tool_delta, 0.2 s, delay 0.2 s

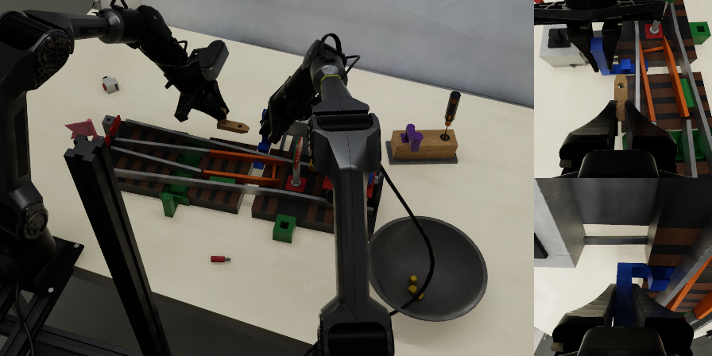R -1 899 853, -45 88 12, -25 0 -97, 16. L -93 848 849, 60 78 -17, -29 2 -96, 9. Camera 960, 0 78 63, 100 0 0

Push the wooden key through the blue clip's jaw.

R500500500500500500484 L498509518496500501491
